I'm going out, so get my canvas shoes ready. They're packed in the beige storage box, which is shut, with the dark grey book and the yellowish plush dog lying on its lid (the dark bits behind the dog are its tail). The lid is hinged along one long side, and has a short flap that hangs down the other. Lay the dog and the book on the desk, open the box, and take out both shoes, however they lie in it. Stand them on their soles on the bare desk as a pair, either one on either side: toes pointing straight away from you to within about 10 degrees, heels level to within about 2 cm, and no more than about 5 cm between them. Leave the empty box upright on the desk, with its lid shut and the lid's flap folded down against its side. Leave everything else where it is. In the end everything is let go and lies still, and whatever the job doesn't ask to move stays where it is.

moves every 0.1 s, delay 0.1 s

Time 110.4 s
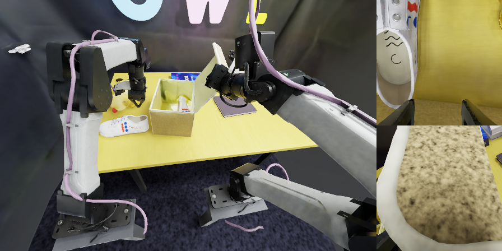C549 R530562355479547586590544497055 L451609375486599506486492599037

L489505477488500506500
L489505477487500506500
L489504477487501507500
L488504477488501507500
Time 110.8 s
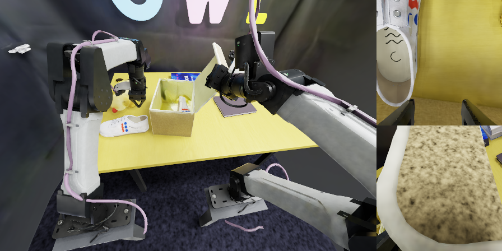C549 R530562355479547586590544497055 L451609375487599506484492598037

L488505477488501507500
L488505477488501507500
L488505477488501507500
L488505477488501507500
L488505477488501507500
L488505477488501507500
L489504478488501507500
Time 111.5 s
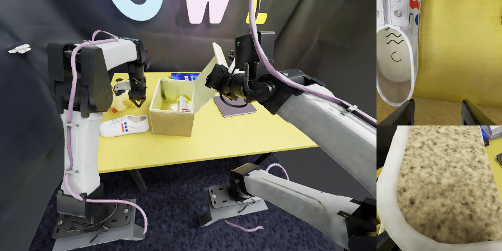C549 R530562355479547586590544497055 L451609375487599505484493599037

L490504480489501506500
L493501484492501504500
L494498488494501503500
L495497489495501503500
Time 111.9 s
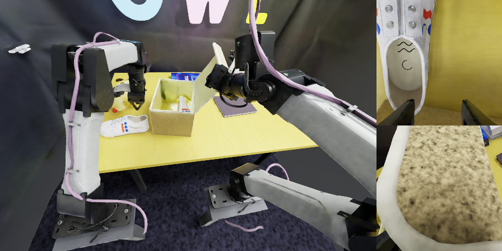C549 R530562355479547586590544497055 L449611372484599499484498599037

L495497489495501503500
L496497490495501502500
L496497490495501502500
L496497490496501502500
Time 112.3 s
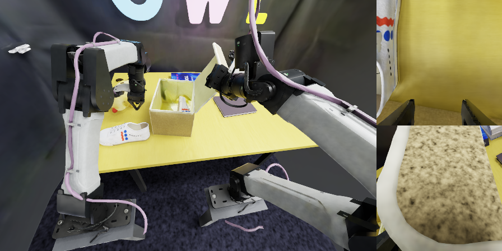C549 R530562355479547586590544497055 L449611372483599499484498599037

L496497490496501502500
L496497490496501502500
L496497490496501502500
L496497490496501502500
